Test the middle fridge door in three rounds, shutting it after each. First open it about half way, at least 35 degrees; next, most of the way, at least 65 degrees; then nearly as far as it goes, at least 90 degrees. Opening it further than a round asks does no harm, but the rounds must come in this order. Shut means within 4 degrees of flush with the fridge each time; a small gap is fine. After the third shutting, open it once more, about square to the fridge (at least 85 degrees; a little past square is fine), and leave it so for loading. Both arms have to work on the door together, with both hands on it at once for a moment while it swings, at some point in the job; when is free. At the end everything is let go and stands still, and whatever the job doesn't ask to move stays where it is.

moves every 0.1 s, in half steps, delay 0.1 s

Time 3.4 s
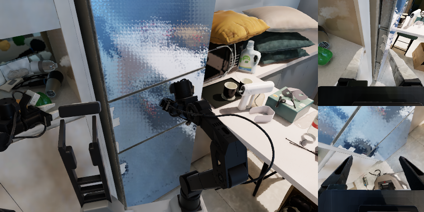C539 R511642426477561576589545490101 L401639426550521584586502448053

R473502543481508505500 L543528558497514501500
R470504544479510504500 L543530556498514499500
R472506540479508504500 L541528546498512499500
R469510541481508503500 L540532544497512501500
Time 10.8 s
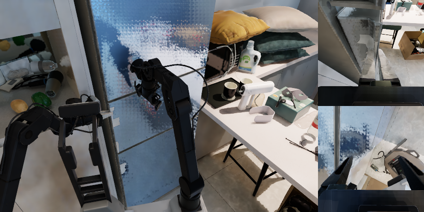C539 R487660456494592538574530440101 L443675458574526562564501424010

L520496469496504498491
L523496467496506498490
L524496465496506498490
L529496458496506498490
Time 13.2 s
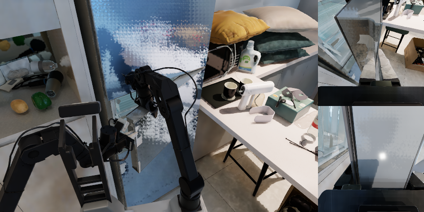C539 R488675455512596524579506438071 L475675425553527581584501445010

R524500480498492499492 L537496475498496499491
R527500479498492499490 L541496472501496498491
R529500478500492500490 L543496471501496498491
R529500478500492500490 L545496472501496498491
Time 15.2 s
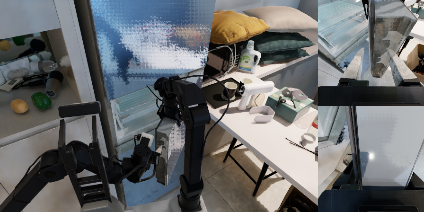C539 R514675438507597525593503463075 L496674407535526590593501463051

R526498490500494500500 L507504488
R524498489 L507504488
R521500492500498500500 L506504492
R518500493500496500500 L505502493
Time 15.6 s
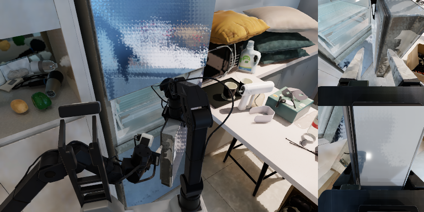C539 R519675436507597525594501467074 L496674406536527589593501463051

R516500494 L502500496
R516500494500498500500 L501500498
R516500494500496500500
R511500496
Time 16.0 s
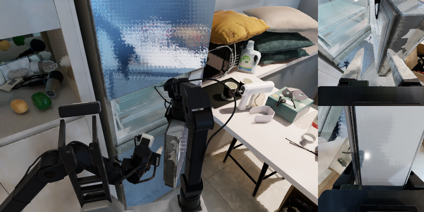C539 R522675435507597524595501470074 L496674406537527589592501462051

R505500498
hold
hold
hold
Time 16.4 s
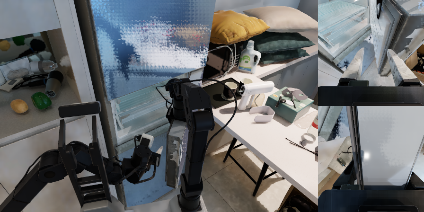C539 R523675435507597524595501470074 L496674406537527589592501462051

hold
R488500503500504500500 L503502497
R476500509501506503500 L504502495
R453502519501508503488 L503502497
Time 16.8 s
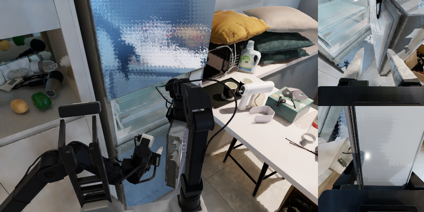C539 R522675435507597525595501468074 L496674405537527589592501462051

R439502524500514504488
R433504530500512504492 L502500505
R432504531500512504492 L503500508
R436504531500512504492 L493500525500502500500
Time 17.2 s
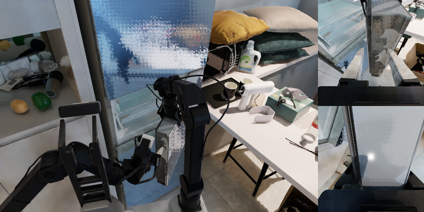C539 R513675439509596525591502458071 L497674405537527589592500461051

R441504531500510504490 L482500540500506500500
R445506531500510504490 L464502552502506501500
R447506531500510504490 L456498551500508500500
R452506531500508504490 L452500540500508500479
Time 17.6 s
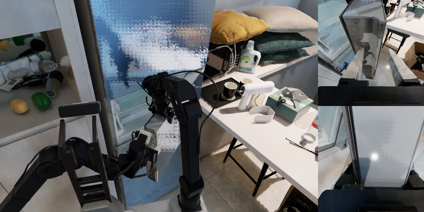C539 R504675444511596524586503450071 L494675411543527586590500456051

R454506530501508503490 L448500534502506501479
R456506531503508503490 L450502529501506503471
R456506531503508503490 L453502528499508502481
R457500534502508505531 L455500528500508500483
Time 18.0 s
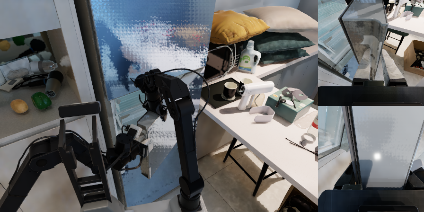C539 R498675448512597523583503444071 L486675417549527583586500449019

R457496534504508506531 L451500533500504500491
R464476528509508510520 L453502534500504500500
R468460523511508516500 L454502535502506501500
R474448519515506520500 L448502540502506501500
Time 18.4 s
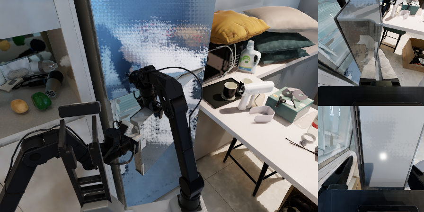C539 R490672454508596527578511439100 L478675422555527579582500443009

R480446515516504518500 L443500545500508500500
R488450508513502516500 L437500554500508500500
R494456504513500515500 L433500558500508500500
R500470500509500510500 L447500547502504501500
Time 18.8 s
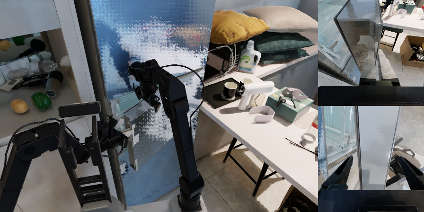C539 R486663456497594535575525439100 L469675429562527573576500435009

R501484498505500504500 L448500549502504501500
R502496501 L446500553500510500500
L438500562500508500500
L437498569502506501500
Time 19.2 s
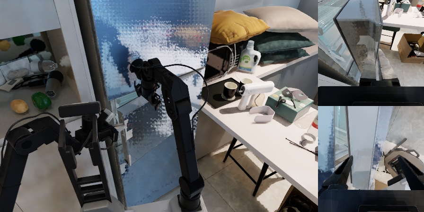C539 R486659456494592538574530440100 L460675437569527567570500428009

L440498568502508501500
L445498566500508500500
L462500547
L472498540503500499500
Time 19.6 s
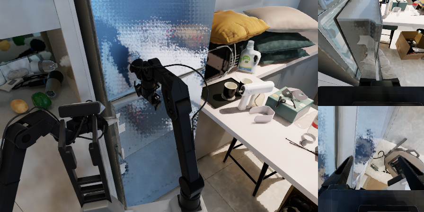C539 R486659456494592538574530440100 L450675447574527562564500423009

L475498537503504499500
L475500537502504501500
L479502534500502500500
L484500528500502500500
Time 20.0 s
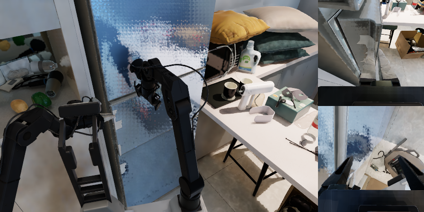C539 R486659456494592538574530440100 L446675453577527559561500421009

L485500524
L486500522
L489502521502500501500
L488502523
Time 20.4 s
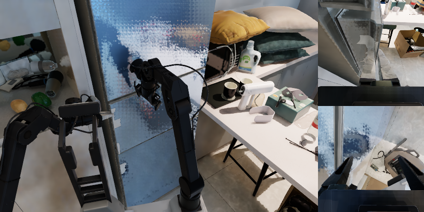C539 R486660456494592538574530440100 L444675455578527556559499419009

L488502523502500501500
L491500516
L495500511
L496502509
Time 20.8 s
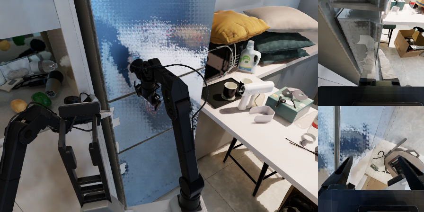C539 R486660456494592538574530440100 L442675457579527555558499418009

L495502511
L496502509
L496502509
L496502509
L496502509
L495502511
L507502494502494501500
L518502479502490501500
L519500478500490500500
L520502474
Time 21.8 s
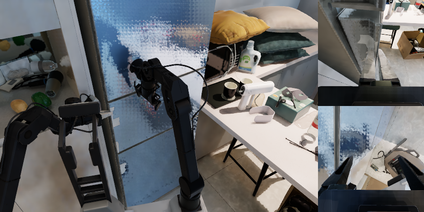C539 R486660456494592538574530440100 L442675457574526561563501423010

L523500473498504499491
L526502470
L527500468498506499491
L528500466498506499491
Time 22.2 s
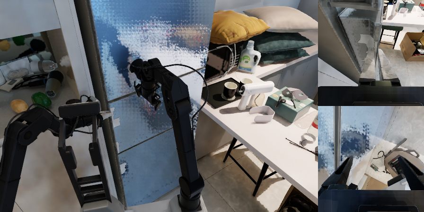C539 R486660456494592538574530440100 L443675456572526565567501425010

L531500463498506499491
L529502469500502500491
L527502468500492500492
L535500461500486500492
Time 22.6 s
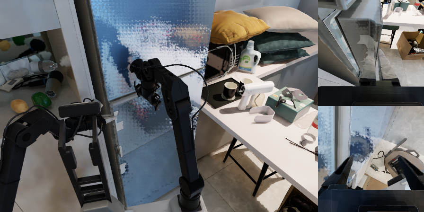C539 R486660456494592538574530440100 L448675449573527563565500424009

L549500447500486500491
L553500444500486500491
L547500453500488500491
R500504500 L548500455500490500491
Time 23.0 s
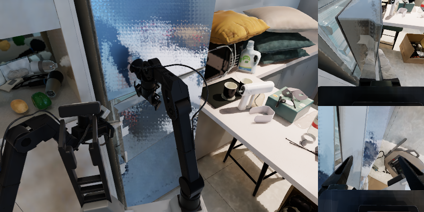C539 R486660456494592538574530440100 L457675440566527570572500431009

R500508500496500498500 L553500453500488500492
R501508498 L550500456500486500492
R503526497491500490500 L553500458500488500492
R508546492486498483500 L555500459500488500492
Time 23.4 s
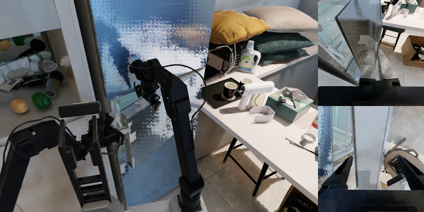C539 R487661456496593537575527439100 L467675430560527575578500438009

R506552492484498482500 L550498465501488498492
R517554481484494482500 L551496468503488499492
R531556470485488480500 L554498467500488500492
R532548470486490483500 L545496472501488498492
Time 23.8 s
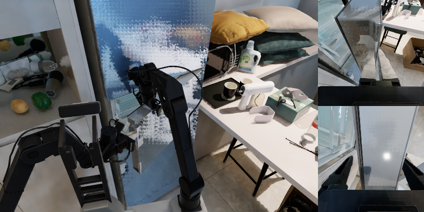C539 R490671454507596527579512440100 L477675423553527580583500444009

R538520468492490492462 L550496471503488499492
R544502469500488500462 L557498468500486500492
R547496468502490501476 L557496470500486500492
R539494476503490503492 L557496470503488499540
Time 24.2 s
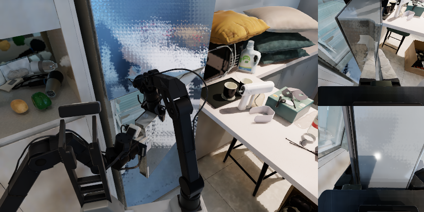C539 R497676448511597523585503447071 L487675416546527585588500453009

R539494476503490503492 L557498470503488499540
R542494474503490503504 L549498458501490498534
R543494477503490503500 L537500451500494500515
R553494473502486501500 L518498464
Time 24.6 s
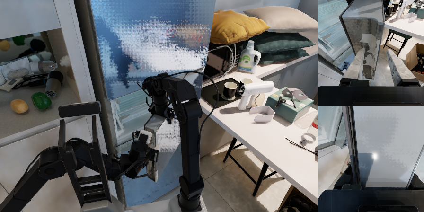C539 R505676443509597524589504455072 L496675409538527588592500460050

R565494467499484497500 L506496481
R565494465499488497500 L496498494
R568494469499488497500
R569494471499484497500
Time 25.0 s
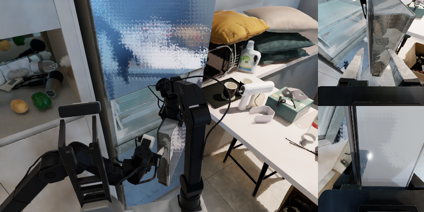C539 R517676437508597524594501466074 L497675405538527588592500460052

R568492475501486498500
R569492478502488496500
R572494479502488494500
R570494480501488494500
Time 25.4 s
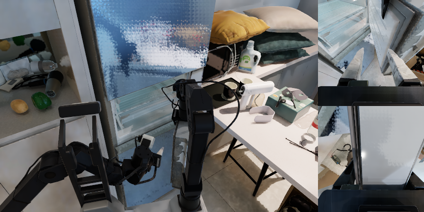C539 R530675433507597524598498480074 L497675405538527589592501460052

R571494483501488494500
R572494485501488494500
R571496487501488494500
R574494491501488494507
